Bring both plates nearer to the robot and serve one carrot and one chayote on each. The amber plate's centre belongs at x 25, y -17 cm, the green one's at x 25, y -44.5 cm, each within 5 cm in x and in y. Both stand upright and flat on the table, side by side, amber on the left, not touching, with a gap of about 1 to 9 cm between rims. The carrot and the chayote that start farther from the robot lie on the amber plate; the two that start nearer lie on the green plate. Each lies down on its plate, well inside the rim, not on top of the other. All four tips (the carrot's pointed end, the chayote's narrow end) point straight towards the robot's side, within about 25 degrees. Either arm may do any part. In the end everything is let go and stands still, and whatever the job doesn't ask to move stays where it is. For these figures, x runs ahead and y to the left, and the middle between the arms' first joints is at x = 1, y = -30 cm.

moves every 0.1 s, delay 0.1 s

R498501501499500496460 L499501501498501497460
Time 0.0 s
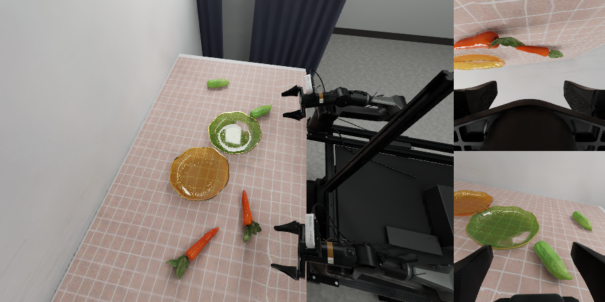C559 R562669412404527509504484599100 L536673272408535518477489403100

R497502501499501492460 L499502503497502493460
R491504504496502481460 L496504508492505484473
R485505506495503473468 L494503513488508478493
R476510510491504466482 L491506520481514472500
R471514513487506462495 L489510525476519469500
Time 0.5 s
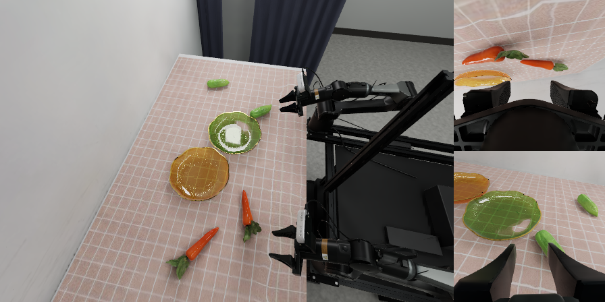C559 R559672413414550509503488599037 L535676274419556518469486406059

R463518516482506461500 L487514530472524469500
R457521517478505462500 L486515534471527470500
R449525518472504467500 L485517537471530472500
R444527520467503471500 L484519538471531473500
R441528520464501480500 L483521541472534474500
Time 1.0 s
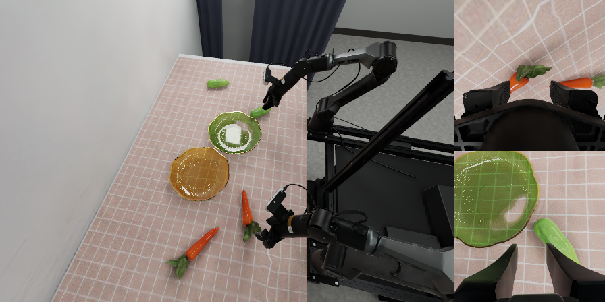C559 R541681421453588493513515598034 L530682287458590510430475433059

R441525519463499487500 L482522544473535475500
R455518513470498494500 L483521544476535478500
R468511507478497498500 L484520543478533480500
R484504501488497500500 L488515532484526485500
R493499499494498501500 L493510522489518489500
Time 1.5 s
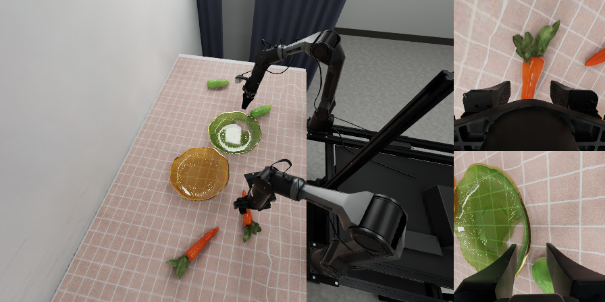C559 R521691428467584457520550584034 L522692305490599488403488481059

R498497499497498501500 L497504511494510494500
R499497499 L499501506497505497500
R500498500 L501499503498502499500
L501499502
L501499502
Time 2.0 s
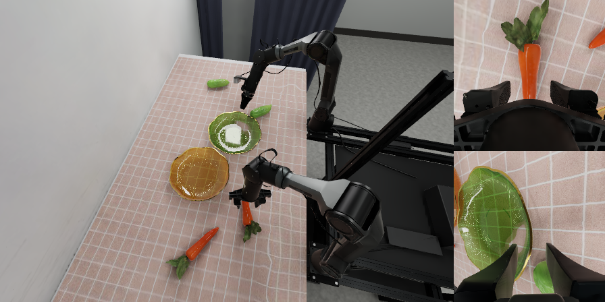C559 R520691428468583454519553583034 L520694309495598482400494493059

hold
hold
hold
hold
hold
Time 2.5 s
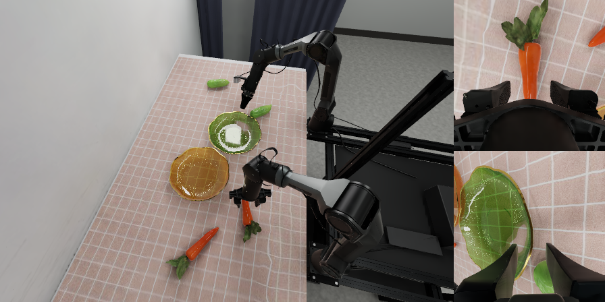C559 R520691428468582453518554582034 L520694309495598481400494494059

hold
R498505498 L499508498
R496509495 L498515496501499500500
R493518490 L498525495
R489525487 L498531494
R490527485 L498526494501498500480
R491526487 L498518495501498500480
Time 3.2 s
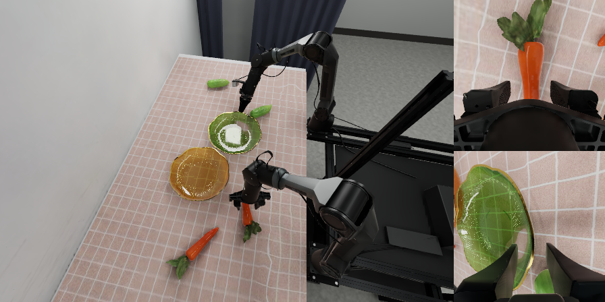C559 R518695426467582452518555582034 L521701309496598481400495494054

R495518491 L498511496501498501460
R497513494 L500507496500498500460
R499509496501501500465 L500505496500498500473
R501507497501501500465 L501505496500499500475
R502506498501500499481 L501504496500499500475
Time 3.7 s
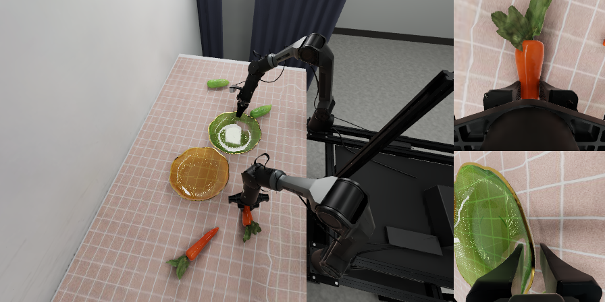C559 R515700423467582453517555582012 L520703308495598482400494494026

R502505498 L501504496500499500475
R502504498 L501497496
R502504498 L501490496
R502496498 L502478498500501499490
R502489498 L503467501501504500490
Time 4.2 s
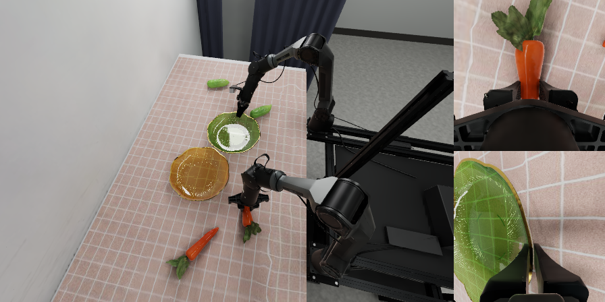C559 R515701423467582453517555582004 L520703308496598482400494493026

R504476498 L504467511503514500490
R506463498 L505471521505524500490
R518463493500501501496 L510476531506536500490
R528469489499502502496 L514476539507544501490
R545481484499503501496 L515475543508549502490
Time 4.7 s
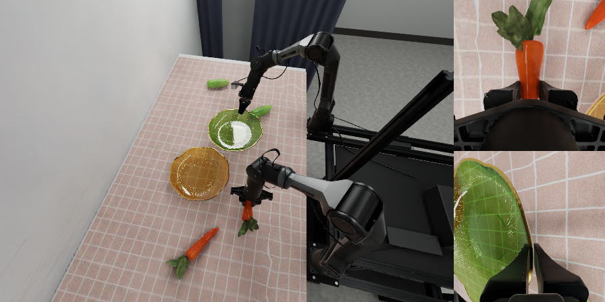C559 R519693421467583455520553582004 L522694312492599486402495521025

R557490482499504500496 L514474546508551503490
R561496481499505501496 L514473547509552504490
R560499482500506502496 L514473548509552505490
R554503485500507502496 L514473545508548506490
R549506486500506502496 L513474542508545507490
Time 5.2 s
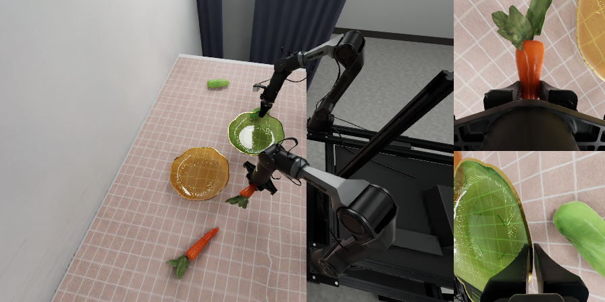C559 R544691413466583455525554581004 L528687327487599501439491579025

R535505490500505502496 L510478533507533506490
R523504494500503502496 L507482526506524504490
R509500498500502502496 L504486517505513503490
R502498500 L503488512504507502490
R499496500 L502490510504503501490
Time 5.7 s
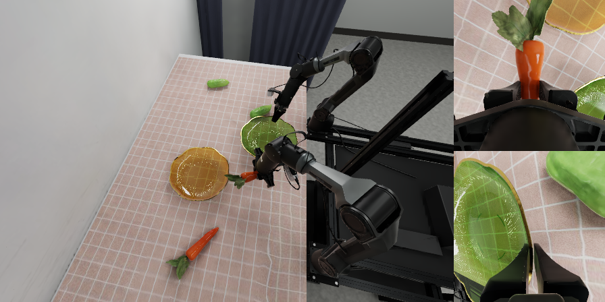C559 R557694409464583457529554579004 L531683335486598511473486595025

R498496500 L502490509504502501490
R498496500 L502490509504501501490
R498496500 L501490509504501501490
R499497500 L501491507503501501490
R499498500 L501494504
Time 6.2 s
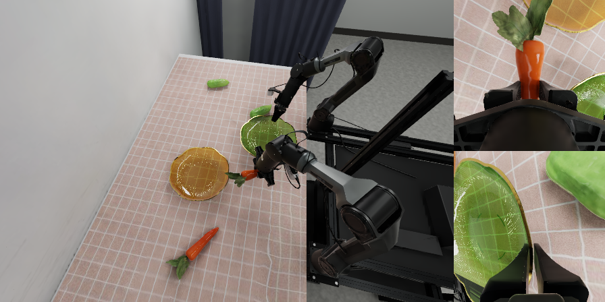C559 R556693410463583458529554579004 L531682337485598513473484595025

L500497502
hold
hold
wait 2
R503500499500502501496
R505501499501505501496
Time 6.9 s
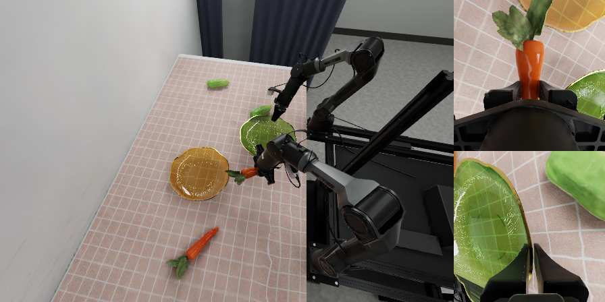C559 R556693410462582458529554579004 L531681337485598514474482595025

R511502497502511501496
R515503496502516502496
R515507498503518502496
R513510500503517501496
R508516502503512501496
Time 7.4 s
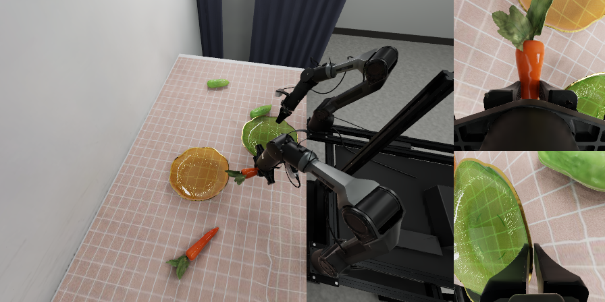C559 R562694407454582465539554575004 L531681337485598514474482595025

R504521504502508500496
R500518506502504500496
R499513506502502500496
R500509505502502500524
R500506504502501499524
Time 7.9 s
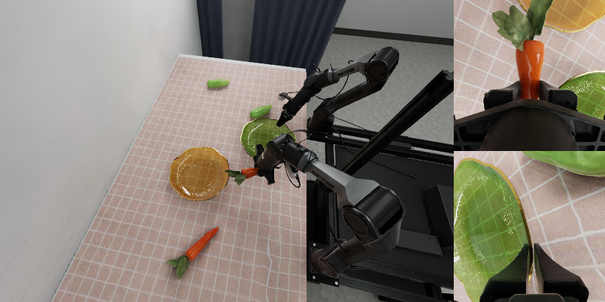C559 R563699407450581470543553573008 L531681337485598514474482595025

R501505503501501499515 L503501506500502500490
R502506503 L505503513499504500490
R507499506 L513507530499508499490
R511493508502500497500 L520512544498512499490
R516483510501497496540 L526515556498515499490
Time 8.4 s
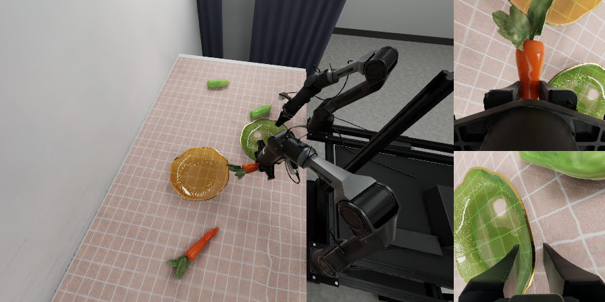C559 R563699408448581471545554571026 L533681344485598516480481596025

R516473512502494497540 L530517563497516499490
R506473514505482496531 L531518565498515500490
R496478513508473494512 L531518565500514501490
R482480519516463493500 L530517564501513502490
R474483524520457493500 L528516563502512502490
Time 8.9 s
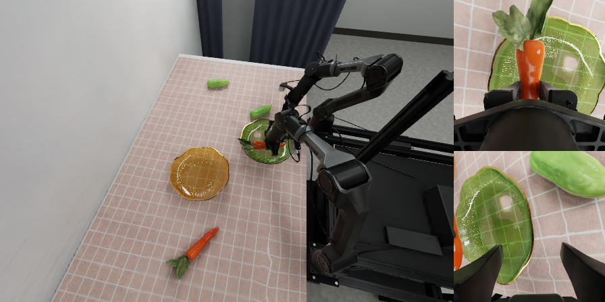C559 R564689413458584467531547582073 L546688373490597520501480598025

R466490530523454491500 L523518552503509502490
R462496533525453490500 L518520541502507502490
R461506534525455488500 L510525523501504502490
R462514534524458487500 L504529512
R471516528519469488500 L500524504
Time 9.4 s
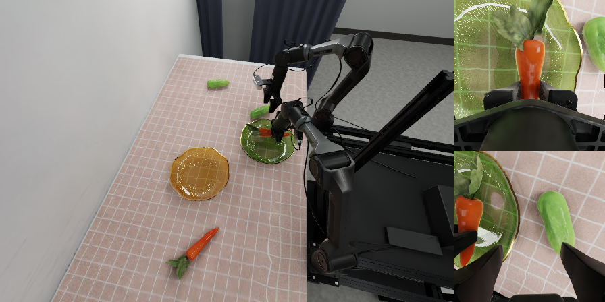C559 R549687424489597477477520595073 L554696391491597524512477597025

R479514521514478491500 L499519501
R489508513509488495500 L499513499499500501515
R495503508505494497500 L499510498499500501515
R498501506503497499500 L500507498499500500512
R498500505502498500500 L500507498
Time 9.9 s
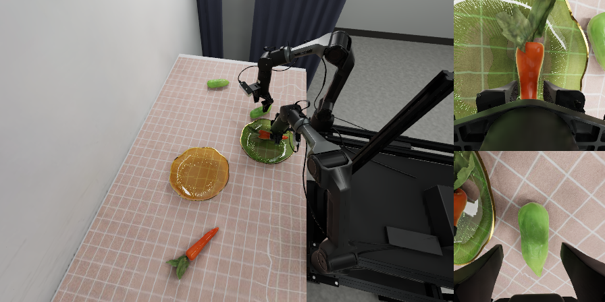C559 R542691429503599489456511589073 L554700392490596525513476596038

R498500504 L501498495
R497500504 L501490493
R497500503 L500477487499497501495
R498500502 L498464481499495501495
L485469469500483503500
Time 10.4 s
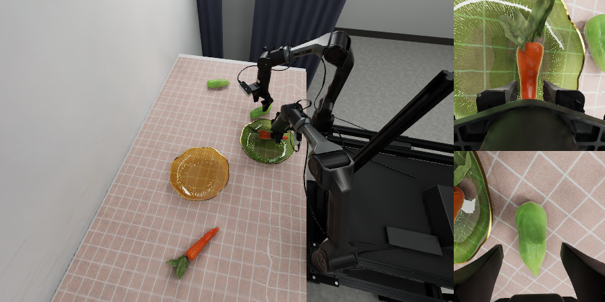C559 R542691430503599490455510589073 L554697391490596526512476596036

L471479459501473504500
L455490446503461505500
L443493440507454507500
L436495437511450508500
L436496437514450508500
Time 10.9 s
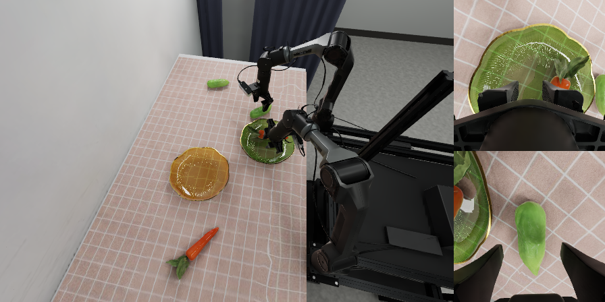C559 R542691430503599490455510589073 L541689372473594519471473592035

L437498438517451507500
L438500438519452506500
L441503441520455505500
L445505444520457504500
L459504458517468503500
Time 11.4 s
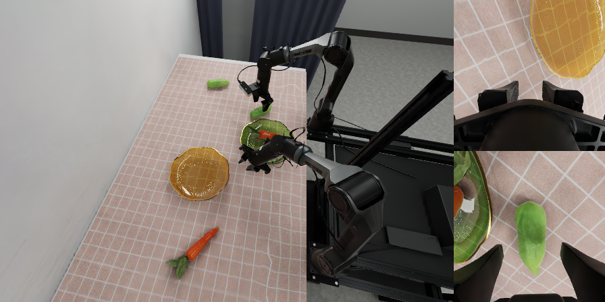C559 R542691430503599490455510589073 L516690346452587512425452546035

L471502470513478502500
L485500485507489502500
L494499494504495501500
L498498498
L499499498
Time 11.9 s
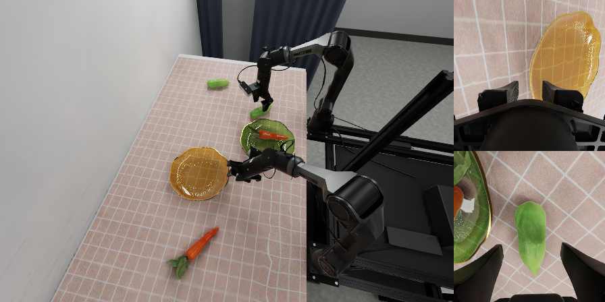C559 R542691430503599490455510589073 L507691337447584510418446519035

L500499498
L500499498
hold
hold
hold
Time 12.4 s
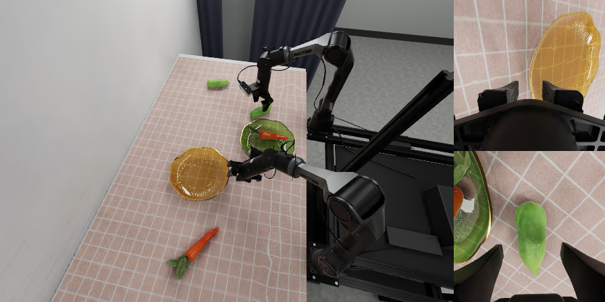C559 R542691430503599490455510589073 L507691337447584511418446519035

hold
R501508500 L496505501
R501517499500498500500 L493510502
R502528498 L487518503
R504535497 L483526504
R504530497500499499479 L482526505
